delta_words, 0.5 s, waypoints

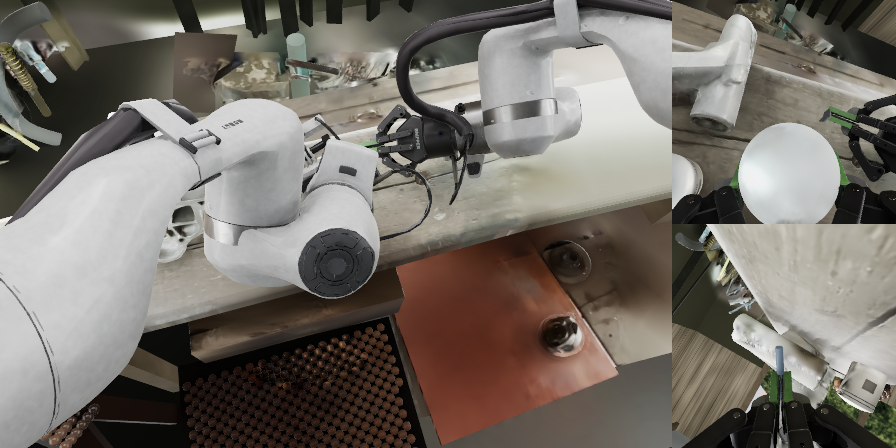R 55 673 493, -90 43 12, 14 52 -84, 6. L -4 615 388, -2 71 71, 85 -36 38, 70. Camera 759, 0 89 45, 100 0 0

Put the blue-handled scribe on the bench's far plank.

R right 57 down 3 away 50 tipnear 3 ccw 4 tipright 43 close 6 L right 8 down 77 away 12 tipnear 8 cw 6 tipleft 18 close 40
